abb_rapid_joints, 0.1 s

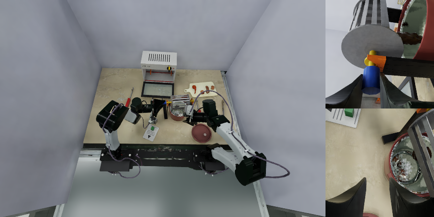R joints 19 55 37 -28 -43 -47, 208 -132 158, 25 82 -52, 97 -20 15, 31. L joints -27 108 34 74 58 83, 320 0 161, 9 -100 0, -12 -1 -99, 23. Camera -156 20 979, 47 -1 -88, 1 -100 2
T_ROB_R: MoveAbsJ [19.5,55.3,36.6,-27.9,-43.3,-47.3], vmax, fine, tool0;
T_ROB_R: g_MoveTo 30.9;
T_ROB_L: MoveAbsJ [-27.3,108.4,34.3,74.2,57.6,83.4], vmax, fine, tool0;
T_ROB_L: g_MoveTo 22.9;

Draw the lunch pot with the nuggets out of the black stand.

T_ROB_R: MoveAbsJ [19.4,55.2,36.8,-28.3,-43.4,-47.3], vmax, fine, tool0;
T_ROB_R: g_MoveTo 30.5;
T_ROB_L: MoveAbsJ [-27.4,112.8,32.7,80.8,56.0,104.9], vmax, fine, tool0;
T_ROB_L: g_MoveTo 0.0;
